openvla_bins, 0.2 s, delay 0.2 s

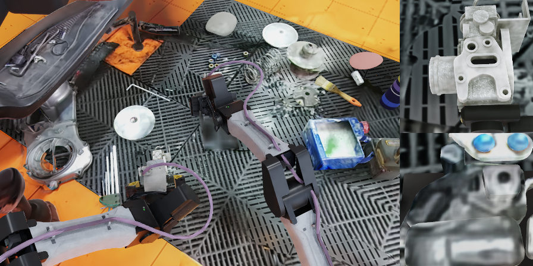R 38 -104 1002, -13 -26 96, 99 -13 10, 93. L -116 133 817, -15 -37 92, 98 -14 10, 94. Camera 854, 0 -51 -86

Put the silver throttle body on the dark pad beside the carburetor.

128 129 128 128 128 127 255 128 128 128 128 128 128 255
